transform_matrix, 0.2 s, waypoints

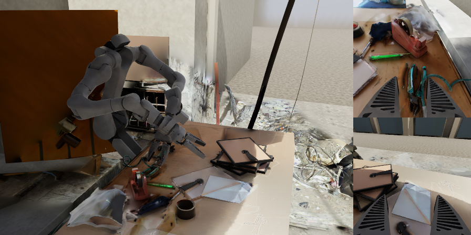R 631 -374 208, 79 21 -57, 26 -97 1, 120. L 352 -300 64, -9 -63 -77, -99 13 1, 73. Camera 972 -1663 854, -32 88 -34, 94 34 0
right matrix: 0.549 0.261 0.794 0.631 0.153 -0.965 0.212 -0.374 0.822 0.005 -0.570 0.208; gripper: 0.120
left matrix: -0.091 -0.992 -0.087 0.352 -0.763 0.126 -0.635 -0.300 0.640 0.009 -0.768 0.064; gripper: 0.073

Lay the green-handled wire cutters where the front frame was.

right matrix: 0.549 0.261 0.794 0.631 0.151 -0.965 0.212 -0.374 0.822 0.003 -0.569 0.207; gripper: 0.119
left matrix: -0.093 -0.992 -0.088 0.351 -0.762 0.127 -0.635 -0.301 0.641 0.008 -0.768 0.063; gripper: 0.071
